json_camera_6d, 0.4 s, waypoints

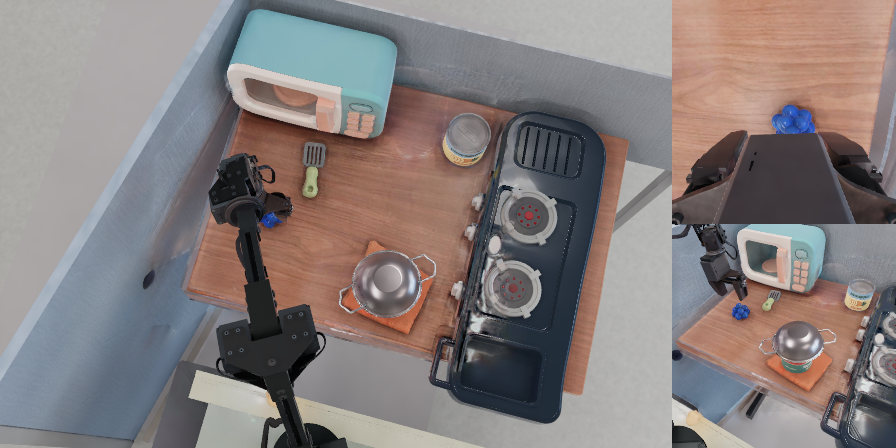R -103 -22 1248, 13 28 95, -95 -23 19, 55. Camera 1281, 0 -26 -96
{"arm": {"position": [-0.103, -0.022, 1.248], "rotation": [-0.270, 0.932, -0.243, -0.955, -0.226, 0.194], "gripper": 0.055}}

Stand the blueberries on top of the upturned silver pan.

{"arm": {"position": [-0.101, -0.025, 1.283], "rotation": [-0.428, 0.866, -0.256, -0.904, -0.413, 0.114], "gripper": 0.056}}
